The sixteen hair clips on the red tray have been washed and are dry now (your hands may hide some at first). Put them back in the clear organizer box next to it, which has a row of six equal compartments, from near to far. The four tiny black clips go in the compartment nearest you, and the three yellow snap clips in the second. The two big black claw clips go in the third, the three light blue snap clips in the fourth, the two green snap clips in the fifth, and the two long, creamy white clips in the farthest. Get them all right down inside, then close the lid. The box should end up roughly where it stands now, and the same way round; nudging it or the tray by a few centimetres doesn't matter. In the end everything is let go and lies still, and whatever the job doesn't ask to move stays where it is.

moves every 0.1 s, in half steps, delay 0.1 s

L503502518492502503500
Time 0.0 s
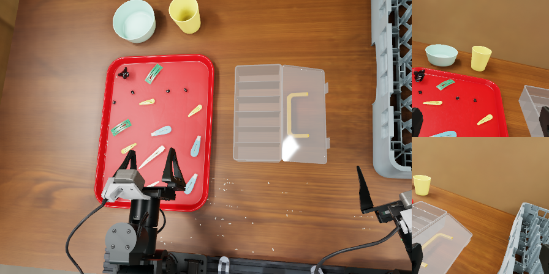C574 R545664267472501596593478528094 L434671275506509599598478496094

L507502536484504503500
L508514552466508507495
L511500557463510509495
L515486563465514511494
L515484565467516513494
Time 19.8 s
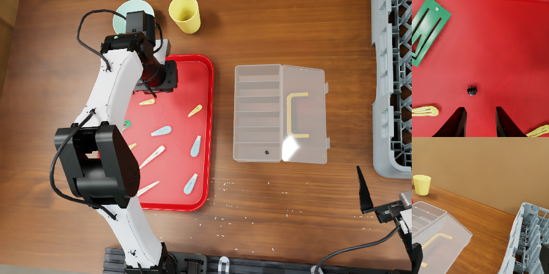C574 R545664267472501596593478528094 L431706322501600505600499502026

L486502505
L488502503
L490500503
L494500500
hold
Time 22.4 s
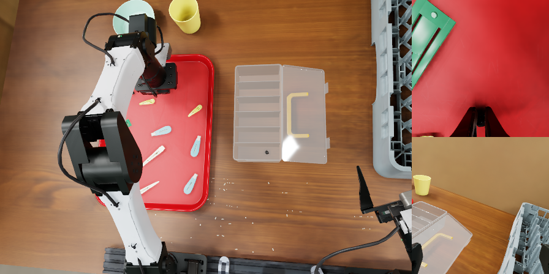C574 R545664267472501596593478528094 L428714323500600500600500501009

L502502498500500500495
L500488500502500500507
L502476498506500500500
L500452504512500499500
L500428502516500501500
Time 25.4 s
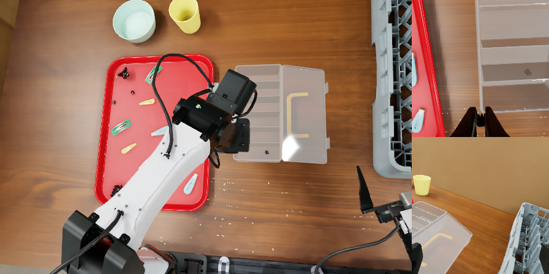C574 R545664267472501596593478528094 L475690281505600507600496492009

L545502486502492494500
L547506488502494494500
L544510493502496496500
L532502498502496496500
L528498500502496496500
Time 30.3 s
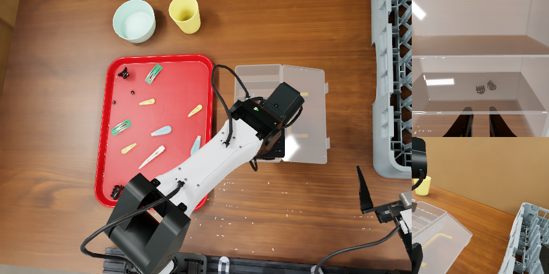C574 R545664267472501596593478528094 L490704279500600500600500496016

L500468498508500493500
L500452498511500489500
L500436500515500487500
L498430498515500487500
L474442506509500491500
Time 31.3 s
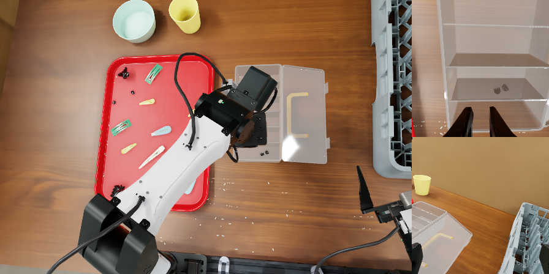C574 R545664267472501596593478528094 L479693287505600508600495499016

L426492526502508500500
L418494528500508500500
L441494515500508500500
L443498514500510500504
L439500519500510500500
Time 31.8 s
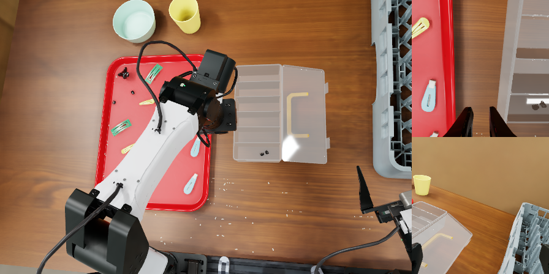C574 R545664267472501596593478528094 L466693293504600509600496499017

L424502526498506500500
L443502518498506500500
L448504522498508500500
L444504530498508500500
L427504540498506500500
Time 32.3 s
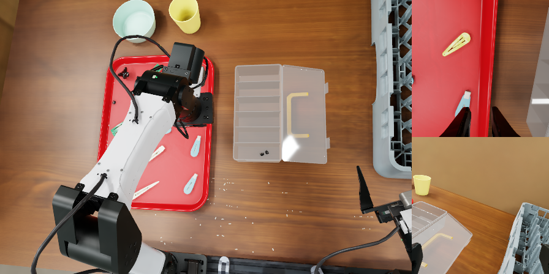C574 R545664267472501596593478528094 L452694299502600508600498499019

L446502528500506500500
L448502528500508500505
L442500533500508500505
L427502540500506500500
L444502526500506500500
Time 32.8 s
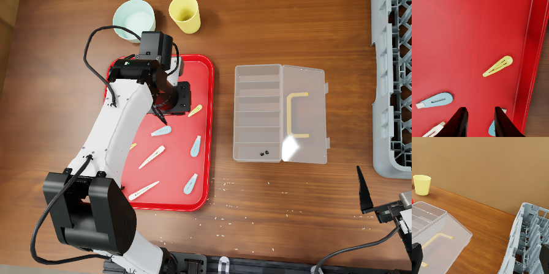C574 R545664267472501596593478528094 L440695306501600508600499499023

L446504526500508500500
L442504531498508500500
L427506538
L444504526
L446506526500506500500
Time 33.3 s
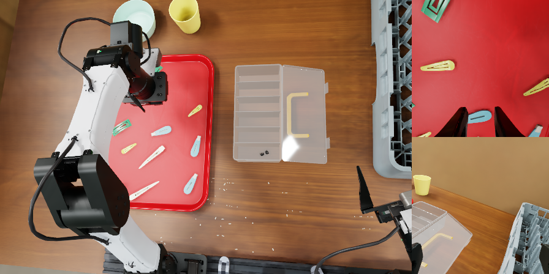C574 R545664267472501596593478528094 L426697312500600506600500499023

L442510531500506502500
L429516538
L446514522
L453514518
L459514519500506502500
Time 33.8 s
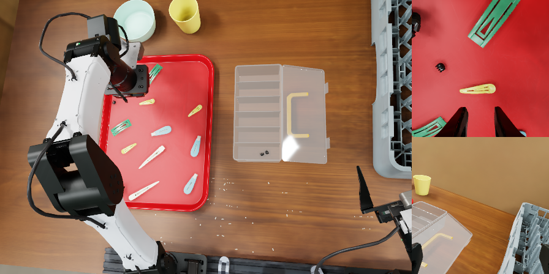C574 R545664267472501596593478528094 L415700319499600506600501499023

L457516519
L459518515
L471510510
L477508510
L479508510
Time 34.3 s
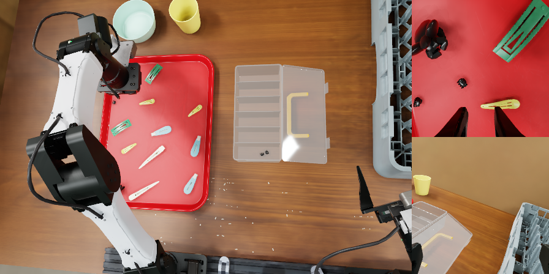C574 R545664267472501596593478528094 L409703322499600506600501498023

L479510508
L476512506
L478510506
L479510508
L481508508
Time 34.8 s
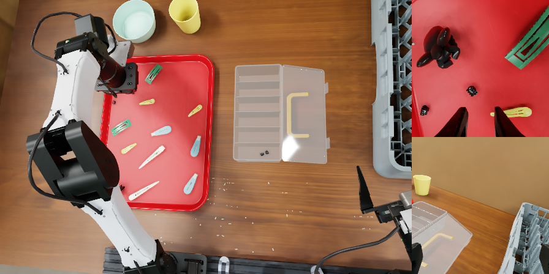C574 R545664267472501596593478528094 L406705323499600505600501498023

L484504505
L488502503
L490498503
L490498503
L490500503
L490500503
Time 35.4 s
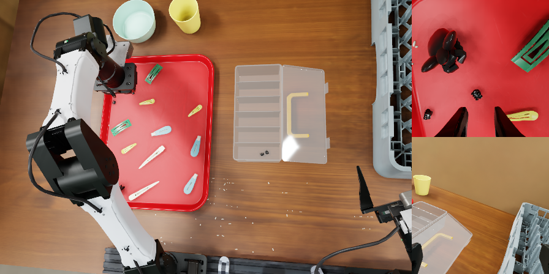C574 R545664267472501596593478528094 L405706323499600505600501497023

L492500503
L496500502
hold
hold
hold
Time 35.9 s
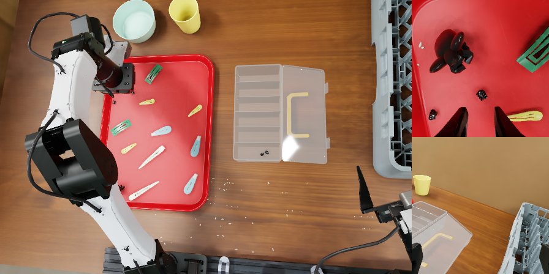C574 R545664267472501596593478528094 L404706323499600506600501497023

L500512500496500500500
L500522500494500498500
L500534496490500499500
L499538492490500499500
L499532492490500499500
L499526492492500499500
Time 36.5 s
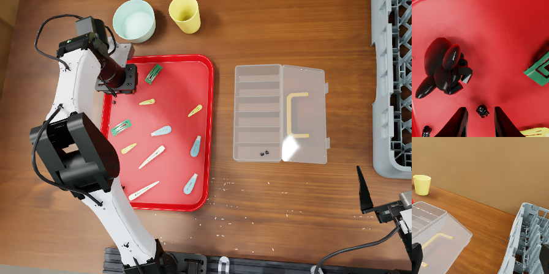C574 R545664267472501596593478528094 L404712324500600502600500497023

L500514494
L499506492
L499504492496500500495
L499504492496500500495
L499504492496498500494
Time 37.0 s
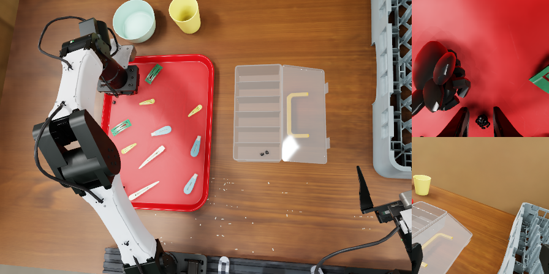C574 R545664267472501596593478528094 L404714324500600501600500496020

L500504494496498500494
L500502494498498500494
L502502494498498500495
L502504494498500500495
L502504494498500500495
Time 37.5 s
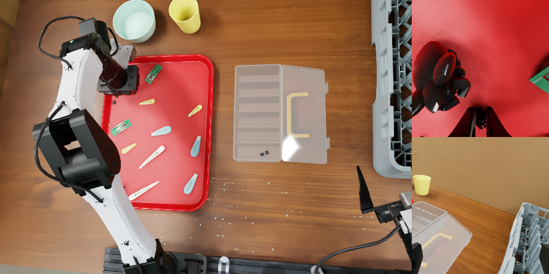C574 R545664267472501596593478528094 L404714324500600500600500496011

L502502494498500500495
L502504494498500500495
L502502494498500500507
L502490496500500500500
L500478496504500502500
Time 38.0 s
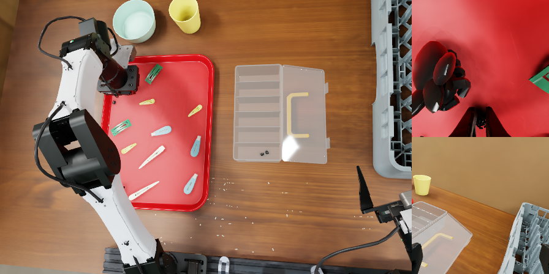C574 R545664267472501596593478528094 L404714324500600500600500496010

L500452500510500501500
L500428502514500503500
L508404499516500503500
L518386497516500503500
L535374487514500501500
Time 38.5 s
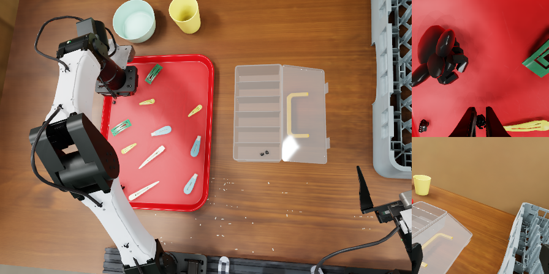C574 R545664267472501596593478528094 L404709322500600501600500496010

L549372480514500499500
L564390475514500499500
L574408470514500499500
L573426464510500497500
L577444458508498497500
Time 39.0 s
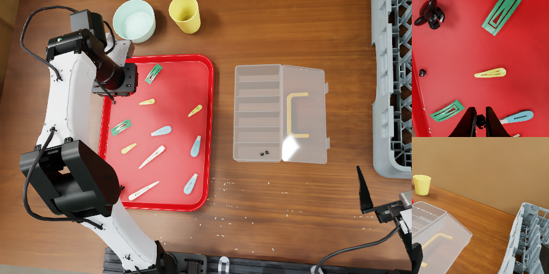C574 R545664267472501596593478528094 L414691315500600504600500495010

L579454456510498497500
L581460454510498495500
L581462458512496495500
L579466458512496495500
L581470458512496495500
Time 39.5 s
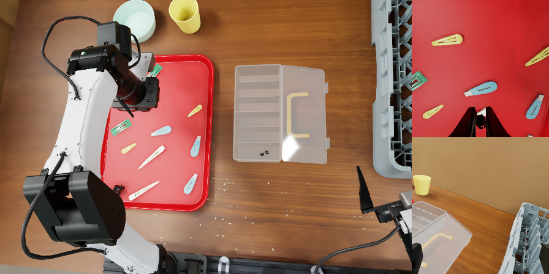C574 R545664267472501596593478528094 L427689304500600502600500494010

L583472455511496493500
L583472455511496493500
L581474456511494493500
L581474456511494491500
L583476453509494491500
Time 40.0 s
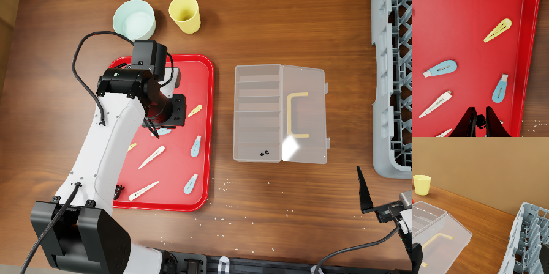C574 R545664267472501596593478528094 L442688294501600504600499494010

L583478455509494491500
L585482459509494491500
L585486459509494491500
L585488461509494491500
L586492467507494491500
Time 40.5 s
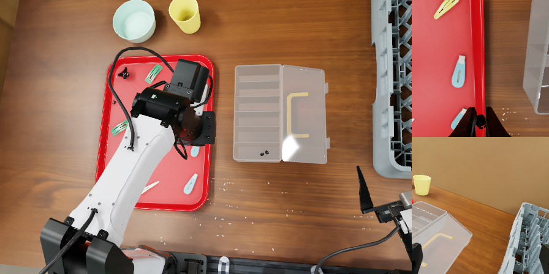C574 R545664267472501596593478528094 L458688285503600505600498492010

L586496473507492491500
L581498478507492491500
L573504482505492492500
L561508487502492494500
L552512492500494496500
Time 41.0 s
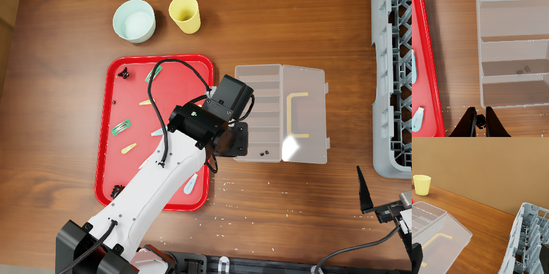C574 R545664267472501596593478528094 L474689280506599509600494493010

L546510494502494496500
L536500501504496496500
L530496502504498496500
L528496504504498496500
L533494505506498496500
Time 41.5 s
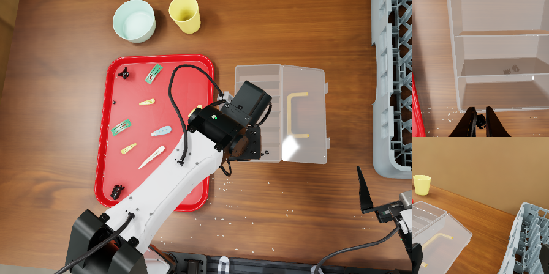C574 R545664267472501596593478528094 L479693278506600507600495495010

L535492507506500496500
L535492509506500496500
L535490511508500493500
L533484513510498493500
L527482512508498493500
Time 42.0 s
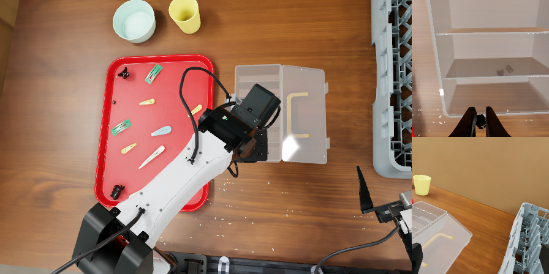C574 R545664267472501596593478528094 L482695277505600506600495495010

L523482512508500495500
L521482512508500495500
L521480512508500493500
L521480512508500493500
L515484511506500496500
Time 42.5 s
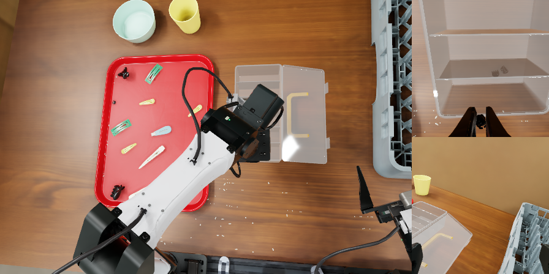C574 R545664267472501596593478528094 L484695278506600507600494496010

L508490505
L504494504
L502496502
L502496502
hold
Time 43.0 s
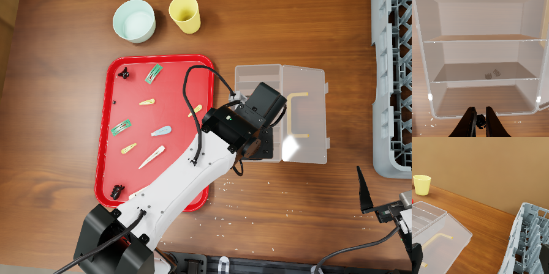C574 R545664267472501596593478528094 L485693279508599509600493496010

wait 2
L498508500498500502500
L498518500496500504500
L498528500494500506500
L498538498490500507500
L498540498490500507500
L498538498490500507500
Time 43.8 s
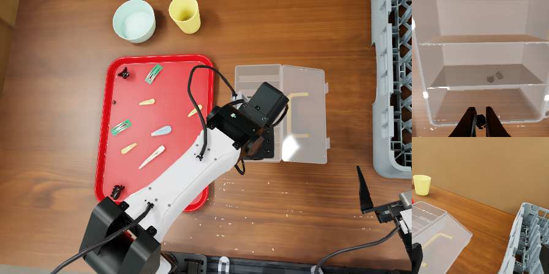C574 R545664267472501596593478528094 L485697279505600506600495496010

L498536498490500507500
L498536498490500507500
L498532498492500507500
L498530498492500505500
L498520500494500504514
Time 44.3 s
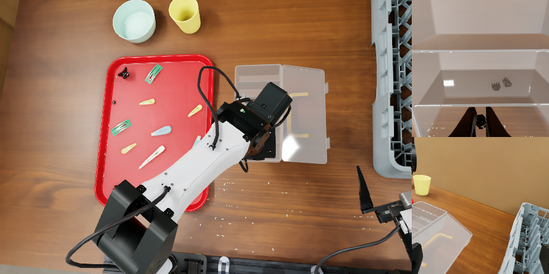C574 R545664267472501596593478528094 L485703279501600501600499496010

L498512500496500502506
L498508500
L498508498
L498508496
L496508496
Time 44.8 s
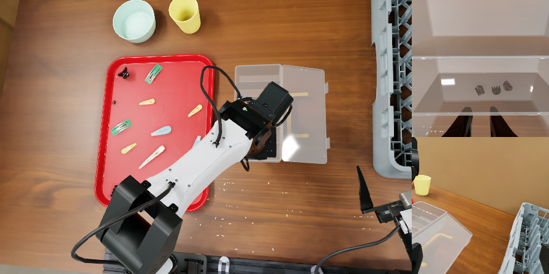C574 R545664267472501596593478528094 L485704279500600500600500496017

L496508498
L498494498500500500500
L498482498504500496500
L500464500510500493500
L500448500513500489500
L500432500515500487500
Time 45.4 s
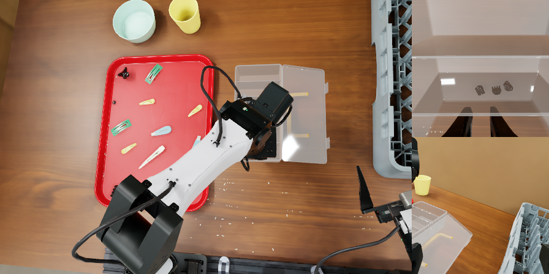C574 R545664267472501596593478528094 L486703279501600501600499496017

L498430498517500487500
L474442504511496491500
L449452510506490496500
L425468516500478498500
L414478525500470498500
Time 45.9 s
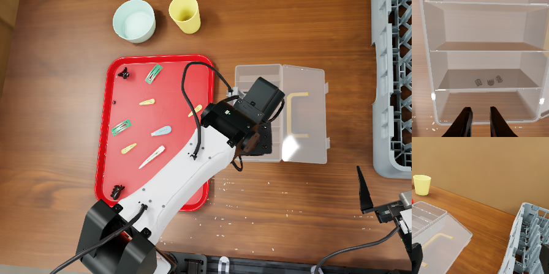C574 R545664267472501596593478528094 L481693283507599509600493502017

L427486518500474498500
L427492512500472498500
L421498510498468500500
L422500508498468500500
L421500510498466498500
